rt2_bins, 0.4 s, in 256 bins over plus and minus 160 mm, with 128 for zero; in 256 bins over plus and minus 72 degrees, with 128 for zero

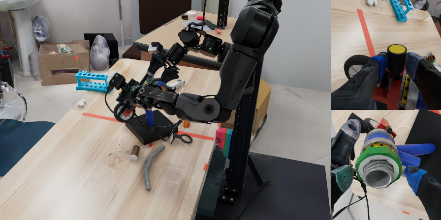R 323 17 201, 48 58 -66, -18 -67 -72, 64. L 402 86 174, 69 -59 -42, -32 -76 56, 22. Camera -55 1004 776, 27 -79 -55, -95 -32 0

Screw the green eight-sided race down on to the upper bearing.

0 128 128 129 119 118 141 78 127 128 129 128 128 128 255
